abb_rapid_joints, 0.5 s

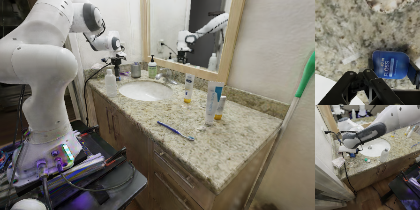R joints 41 52 -3 -69 2 121 74, 584 478 10, -1 -1 -100, 61 79 -1, 54. Camera -77 -568 386, 65 61 -45, 68 -73 1
MoveAbsJ [41.4,52.3,-3.2,-69.3,2.2,121.2,74.3], vmax, fine, tool0;
g_MoveTo 53.5;

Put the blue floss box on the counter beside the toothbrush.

MoveAbsJ [40.7,44.4,-3.1,-77.7,2.0,122.3,70.6], vmax, fine, tool0;
g_MoveTo 13.2;
